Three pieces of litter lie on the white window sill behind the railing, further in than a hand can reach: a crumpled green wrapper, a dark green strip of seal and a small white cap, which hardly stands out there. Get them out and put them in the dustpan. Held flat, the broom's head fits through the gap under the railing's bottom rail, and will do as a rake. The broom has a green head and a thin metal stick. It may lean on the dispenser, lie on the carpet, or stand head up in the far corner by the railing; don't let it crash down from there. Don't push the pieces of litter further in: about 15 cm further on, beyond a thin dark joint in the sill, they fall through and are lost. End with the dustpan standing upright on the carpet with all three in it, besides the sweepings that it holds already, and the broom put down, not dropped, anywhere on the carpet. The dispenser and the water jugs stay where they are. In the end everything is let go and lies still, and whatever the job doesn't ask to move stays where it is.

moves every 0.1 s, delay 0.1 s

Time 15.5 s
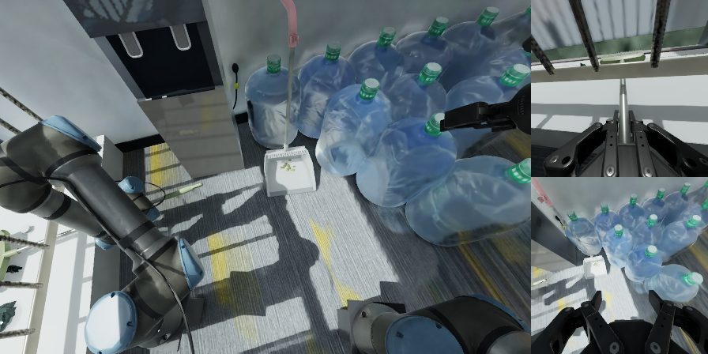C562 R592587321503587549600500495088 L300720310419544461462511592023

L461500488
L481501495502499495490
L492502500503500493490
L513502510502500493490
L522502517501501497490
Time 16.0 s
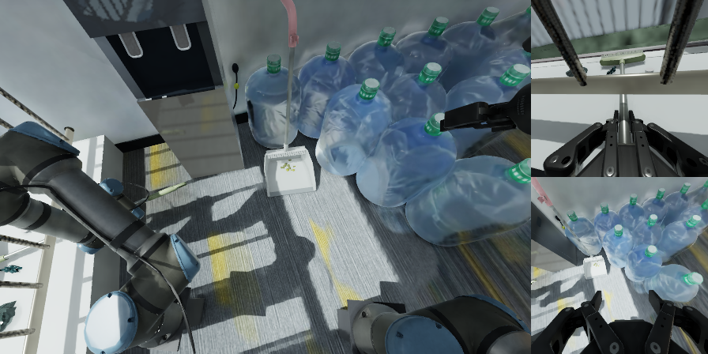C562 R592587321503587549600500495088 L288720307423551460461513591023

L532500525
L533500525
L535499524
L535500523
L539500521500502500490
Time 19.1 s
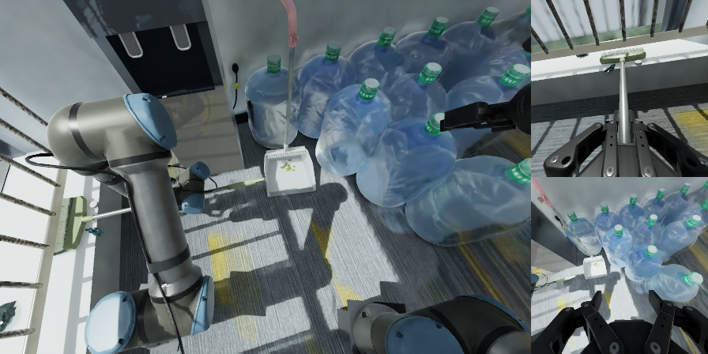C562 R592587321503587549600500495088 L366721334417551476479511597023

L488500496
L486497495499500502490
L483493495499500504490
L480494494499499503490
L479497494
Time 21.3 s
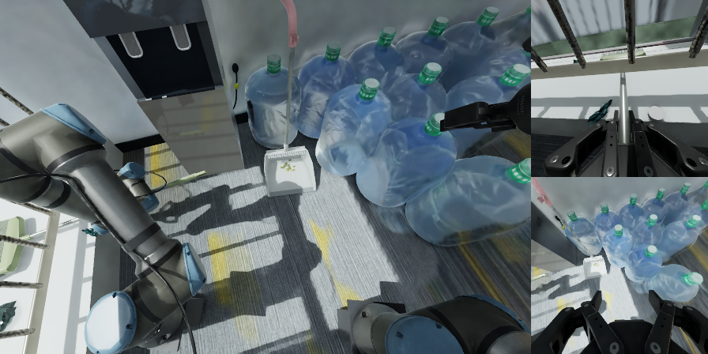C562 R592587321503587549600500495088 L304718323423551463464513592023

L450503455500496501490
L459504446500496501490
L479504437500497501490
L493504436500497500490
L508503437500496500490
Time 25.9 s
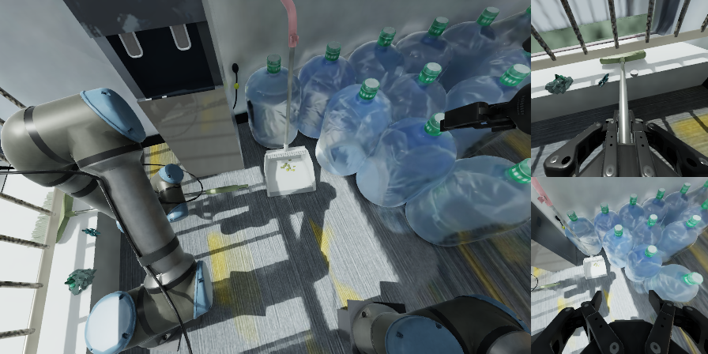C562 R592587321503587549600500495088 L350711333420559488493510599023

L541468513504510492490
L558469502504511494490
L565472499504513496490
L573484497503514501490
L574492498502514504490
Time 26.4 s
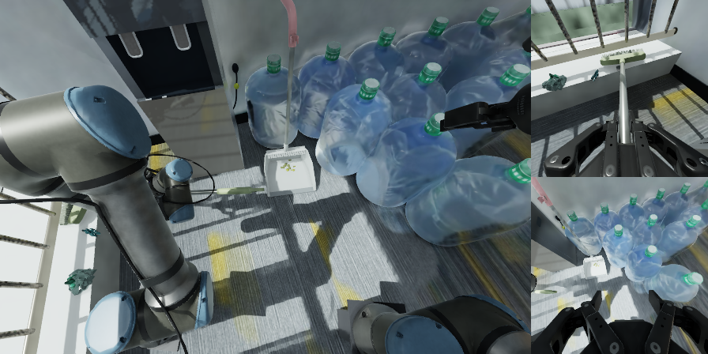C562 R592587321503587549600500495088 L372699337425566506512505599023

L575507504501513507490
L573515508500512507490
L566527514500509507490
L559534516499507507490
L540550513499504506490
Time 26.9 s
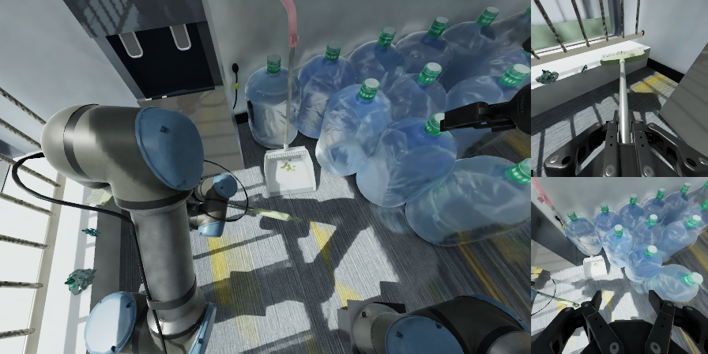C562 R592587321503587549600500495088 L405704340422559521529506595023

L526560509499503505490
L509571504499501503490
L504573503500501503490
L500573501500500503490
L500569501
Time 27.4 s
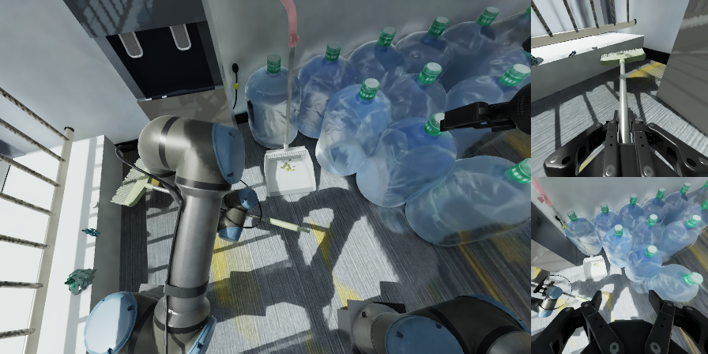C562 R592587321503587549600500495088 L413733344419554523532509594023

L500554501499500502490
L500543500
L500532500
L500530500500500501490
L500524500
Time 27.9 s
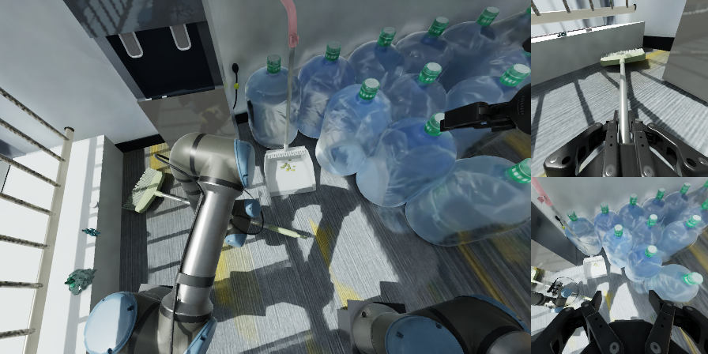C562 R592587321503587549600500495088 L413755344418553522532510594023

L500522500
L500513500500500501528
L500506500500500501528
L500500499500500501528
L500501499500500500520
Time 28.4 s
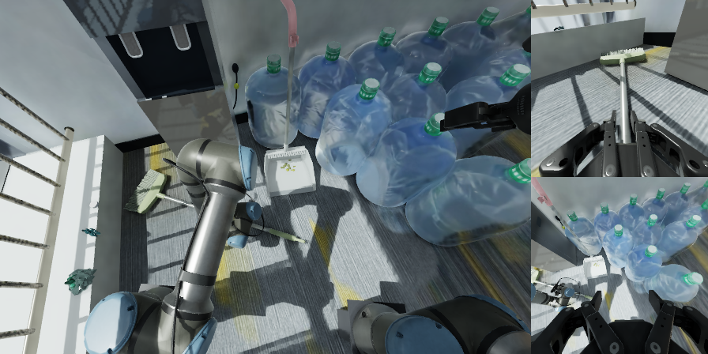C562 R592587321503587549600500495088 L413762344417551522532511594037

L500501499500500500508
hold
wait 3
L500491500
L500482500
L498465500
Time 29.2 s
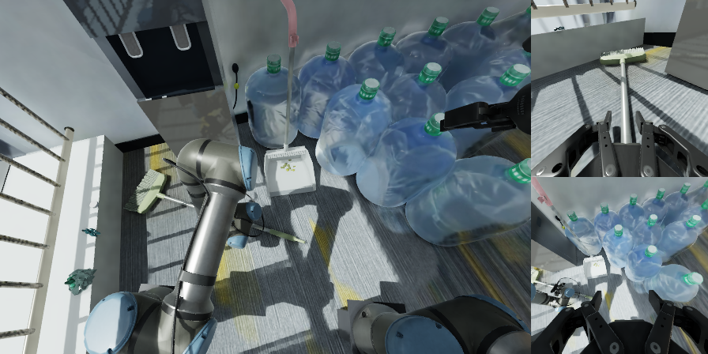C562 R592587321503587549600500495088 L413761344417551522532511594050

L496456500500500499500
L485456496499500496513
L475464492499499494513
L458468486498499490512
L449467483498499488500
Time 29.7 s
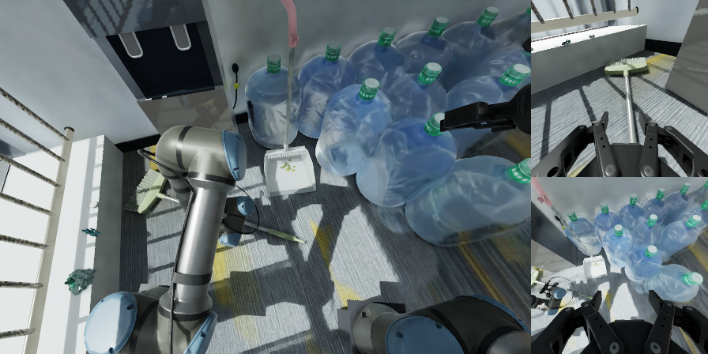C562 R592587321503587549600500495088 L407744341420556521532510594063

L439466479497500486500
L437466478498499486500
L435466477497499486500
L435466478497499485500
L434468478497500485500
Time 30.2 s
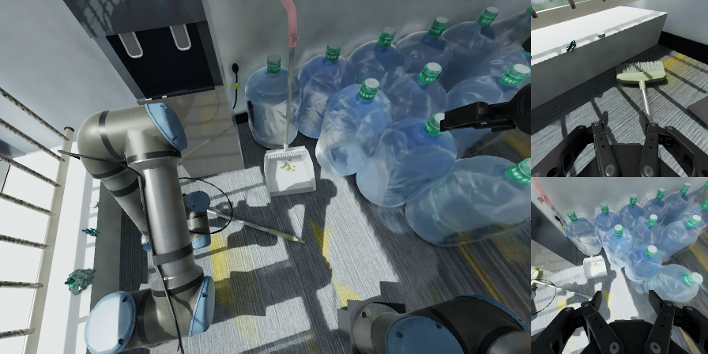C562 R592587321503587549600500495088 L380729332434573517533508594064

L433469477498499485500
L433471476498499485500
L433472476497499485500
L432473476497499485500
L431474476497499485500
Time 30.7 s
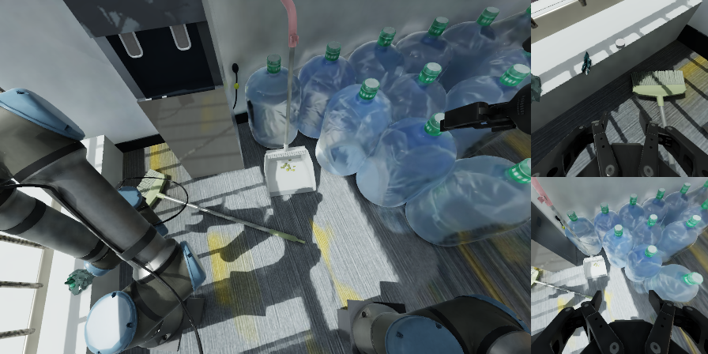C562 R592587321503587549600500495088 L350716321454588513533504594064

L431476477498499485500
L432478477497500486500
L441482479498500488500
L449484482498499489500
L465489488499499492500
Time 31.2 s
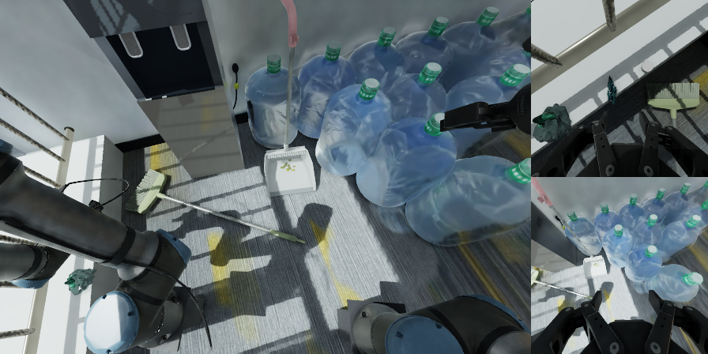C562 R592587321503587549600500495088 L321707311474596508533501594064

L474492492499499495500
L488496496
L493497498
hold
hold
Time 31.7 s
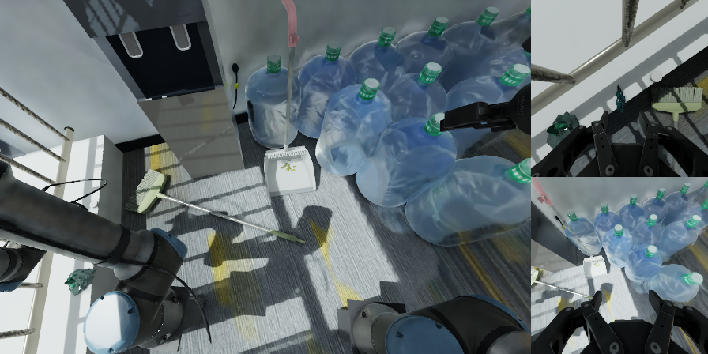C562 R592587321503587549600500495088 L312705308481598507532500595064

hold
L497508501
L494516501
L491530503
L488537503500501500500
L490537504
L491531503
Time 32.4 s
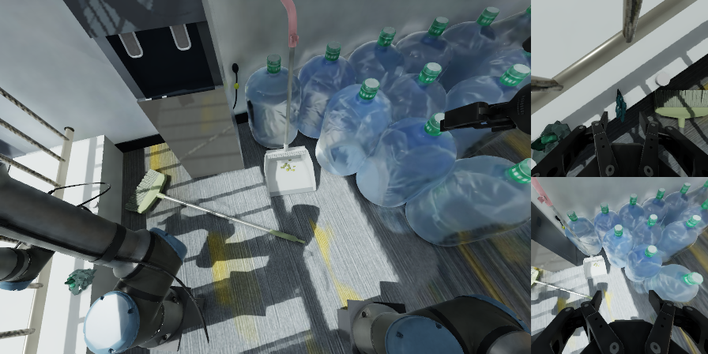C562 R592587321503587549600500495088 L309715309480598507533500595064

L495523502
L496520501
L499511500
L499505500
L500500500500500500460
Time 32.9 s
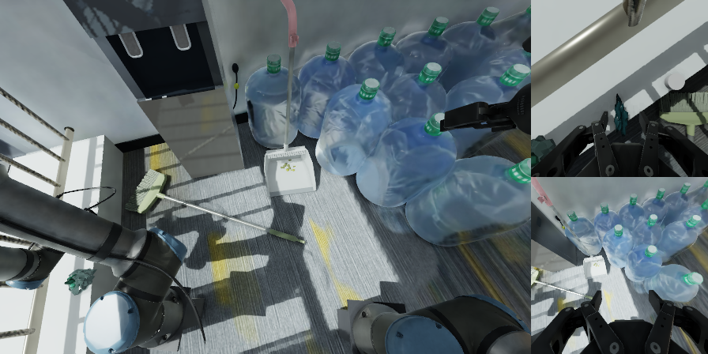C562 R592587321503587549600500495088 L307724310480598507533500594064

L500500500500500500460
L500500500500500500460
L500500500500500500460
L500500500500500500468
L500500500500500500476
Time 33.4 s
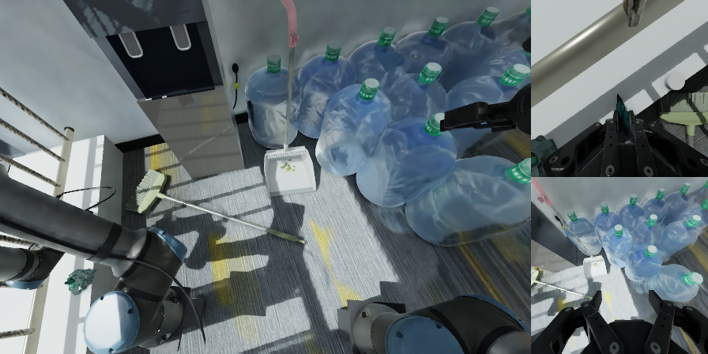C562 R592587321503587549600500495088 L307724310480598507533500594024

L502491501500500500477
L503482501500500500477
L505477501
L505480501
L504488501
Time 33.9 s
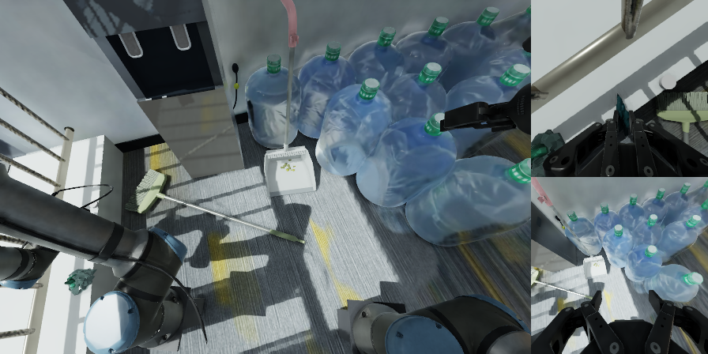C562 R592587321503587549600500495088 L307718310480598507533500594024

L502495501
hold
hold
L510498502
L518495505
L534490511500501500490
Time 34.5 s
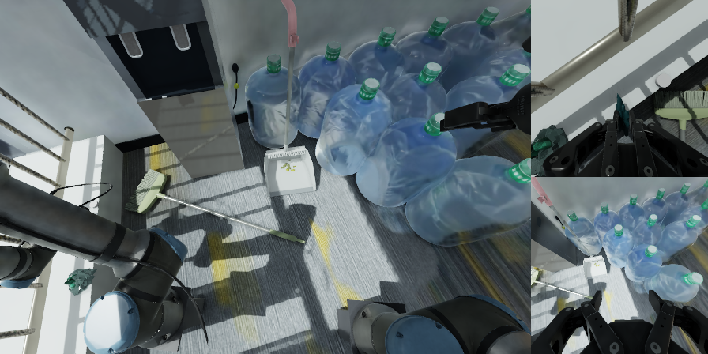C562 R592587321503587549600500495088 L310715311480598507533500594024

L543489514500502500490
L560493520500505500490
L567498524500507500490
L573501527501509501490
L573502527501508501490
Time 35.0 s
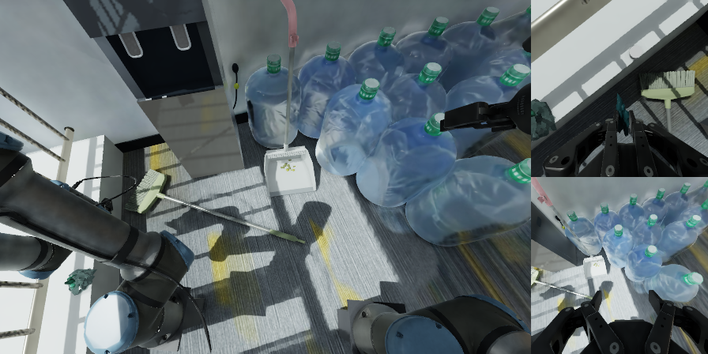C562 R592587321503587549600500495088 L334713319481598508539500592024

L574503527501508501490
L574504527500509500490
L574505527500509501490
L574506527500509501490
L574507526501508501490
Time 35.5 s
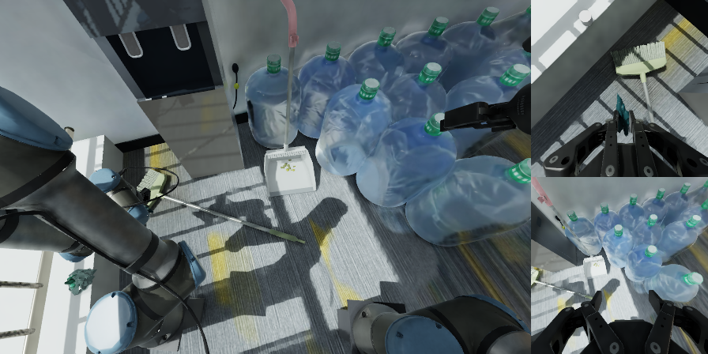C562 R592587321503587549600500495088 L367714331481597512551500586024

L574507526501509500490
L574508526501509500490
L574509527500509500490
L573510527500509500490
L574510527500509501490
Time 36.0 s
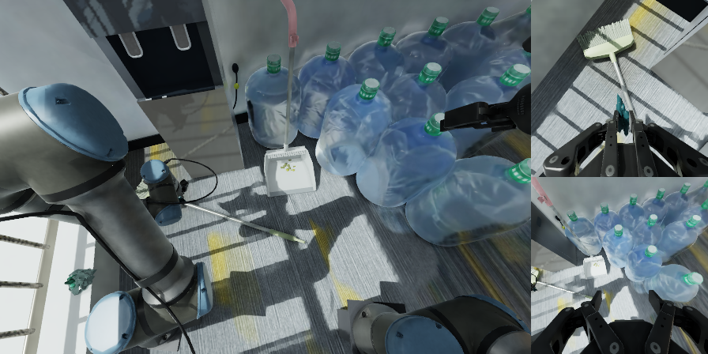C562 R592587321503587549600500495088 L401718343483597515563499578024

L574511527501509501490
L574511527500508501490
L573512527500508500490
L573512527500508500490
L573514525501509500490
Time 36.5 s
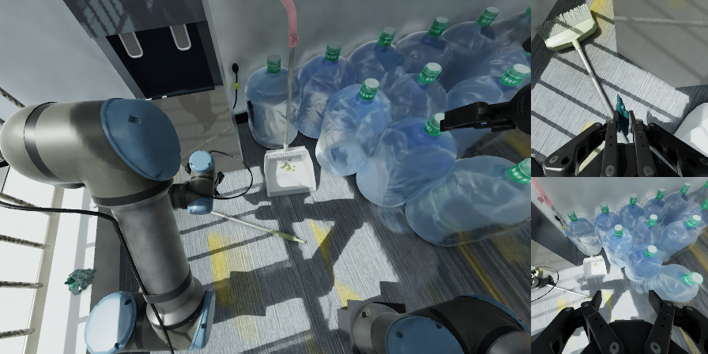C562 R592587321503587549600500495088 L435722355484597518573499569024

L574514526501509501490
L574515526501509501490
L573515527500508501490
L572516526500508500490
L573516526500509500490
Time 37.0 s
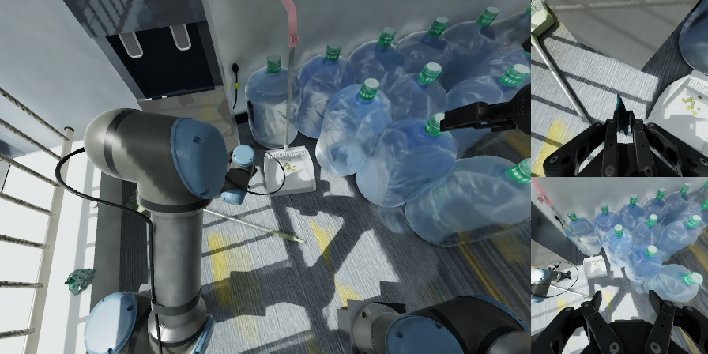C562 R592587321503587549600500495088 L468729367486597521582499558024

L573517525500509500490
L572518525500509501490
L572519526501508501490
L572519526501508501490
L572520525501508500490
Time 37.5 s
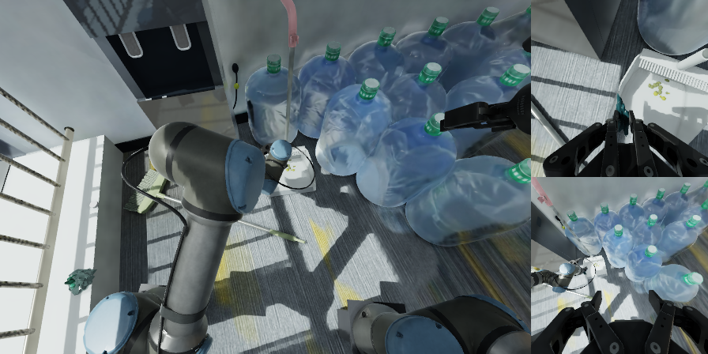C562 R592587321503587549600500495088 L501736379488596524589500546024

L570520524500509501490
L560519521500508501490
L552516518500506501490
L536512512500504500490
L526508508
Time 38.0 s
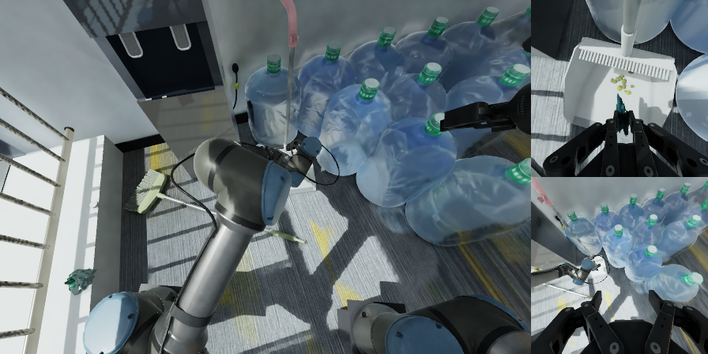C562 R592587321503587549600500495088 L529744389490596526593500536024

L512505504
L506503501
L500502499
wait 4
L500506502
L499512505
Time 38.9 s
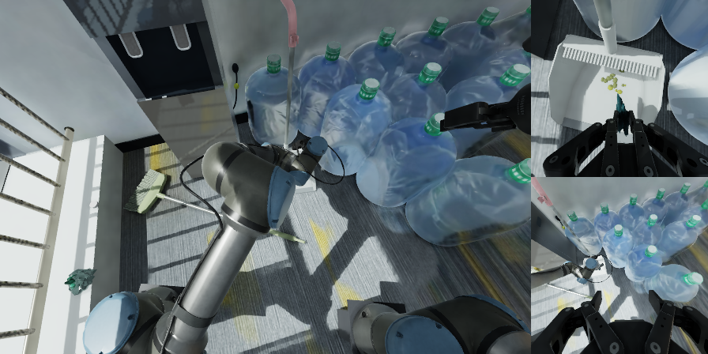C562 R592587321503587549600500495088 L534746391491596526594500534024

L499522509
L498527512
L498531513
L498529513
L498523511
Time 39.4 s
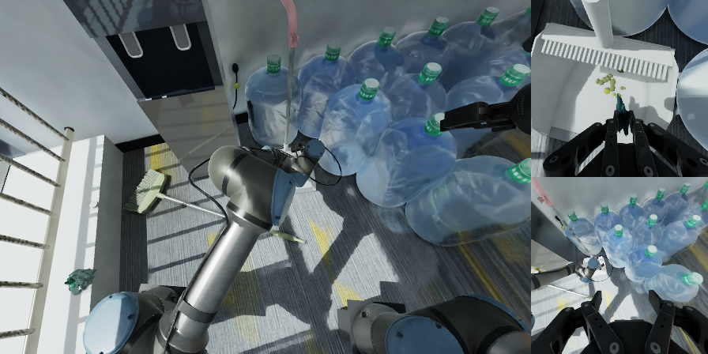C562 R592587321503587549600500495088 L534756394491596525594500534024

L499517508
L499508504500501500518
L499503502500501500518
L499500501500500500518
L499499501500500500511
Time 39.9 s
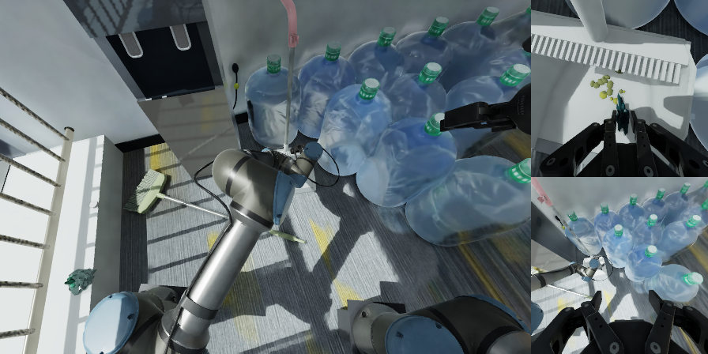C562 R592587321503587549600500495088 L533762397491596525594500533036

hold
hold
hold
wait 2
L501490498
L502481495
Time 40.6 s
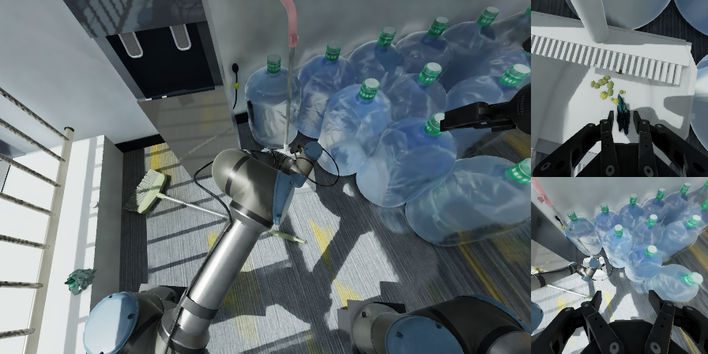C562 R592587321503587549600500495088 L533762397491596525594500533042

L502464489
L503454485
L491452483500498500517
L479458483500496500517
L456470483500493500517
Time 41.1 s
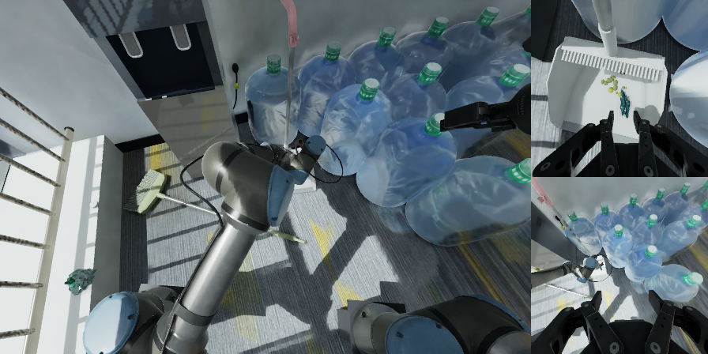C562 R592587321503587549600500495088 L531745391490596525594500535047

L441476485500491500505
L428481485500489500500
L425481484500489500500
L423482483501489500500
L424483483501489500500
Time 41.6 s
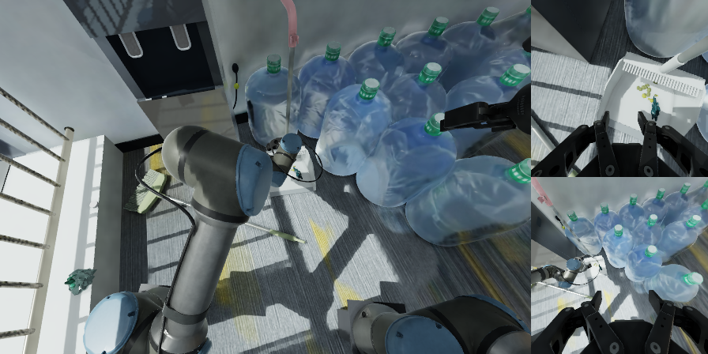C562 R592587321503587549600500495088 L503734384487596523587500548058

L423483483500489500500
L423483483500489500500
L423484483500489500500
L424485483500489500500
L423485483500489500500
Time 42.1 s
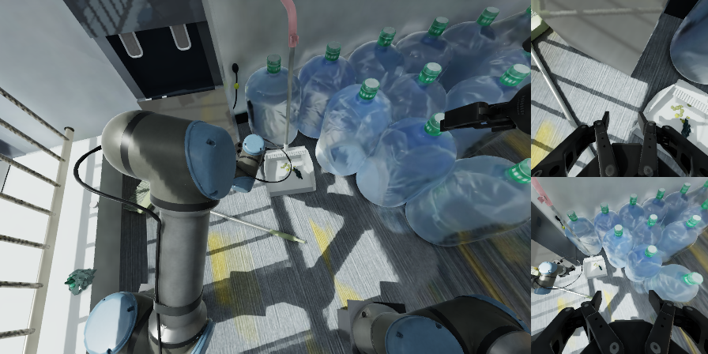C562 R592587321503587549600500495088 L468727376483596521577500563058

L423485483500489499500
L423485483500489499500
L423486483500489500500
L423486483500490500500
L422487483500489500500
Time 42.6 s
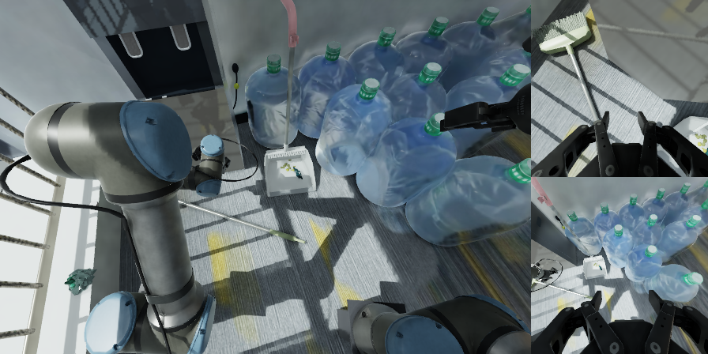C562 R592587321503587549600500495088 L432720368480596518565500576058

L422487483500489500500
L423488483500489500500
L422488482500489500500
L422489483500489500500
L423489483500489500500
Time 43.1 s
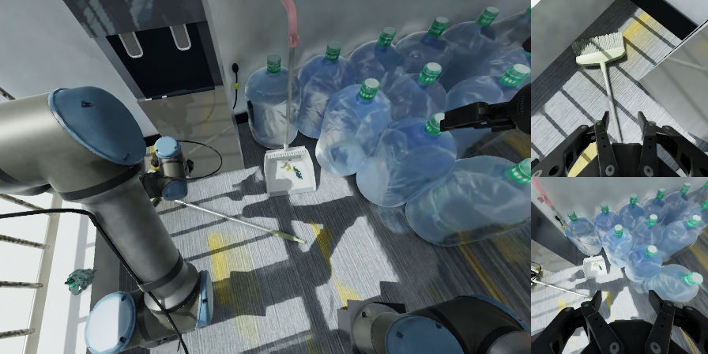C562 R592587321503587549600500495088 L397714361477596514551500586058

L422490483500489500500
L422490482500489500500
L422491482500489500500
L422490483500489500500
L422491483500489499500
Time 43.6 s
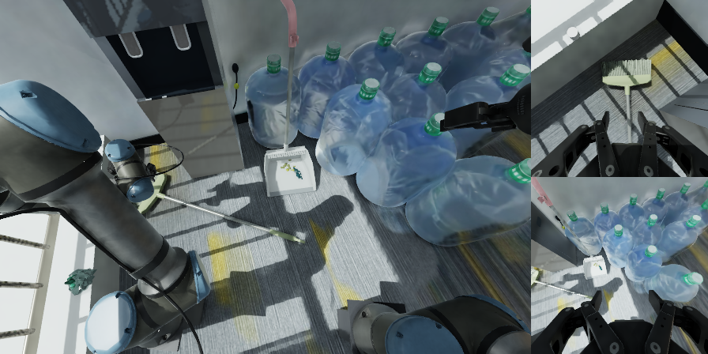C562 R592587321503587549600500495088 L361710353475596509535500594058

L422491483500489500500
L421492483500489500500
L422493483500489500500
L423494482499489499500
L434495485500491499500
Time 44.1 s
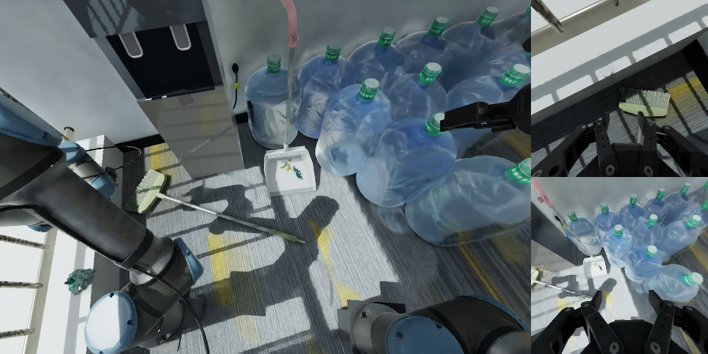C562 R592587321503587549600500495088 L325706345474597505517500598058

L442496487500492500500
L460498491500495500500
L471499494499496500500
L487500497
L494501499
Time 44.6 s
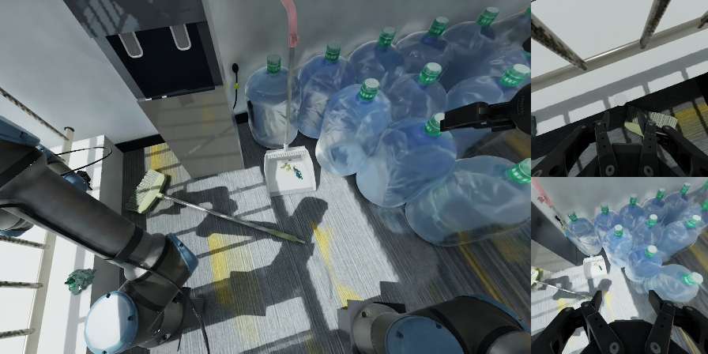C562 R592587321503587549600500495088 L304704340474597502507500600058

hold
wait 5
L498509500
L496517500
L493530500
L490536499
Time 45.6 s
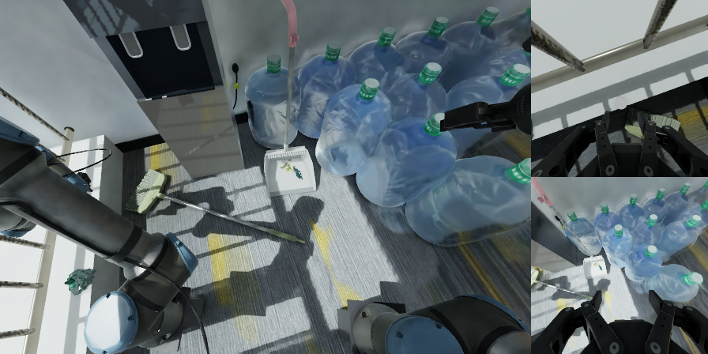C562 R592587321503587549600500495088 L303708340474597501507500600058

L490535499
L491529499
L494521500
L495518500
L497510500
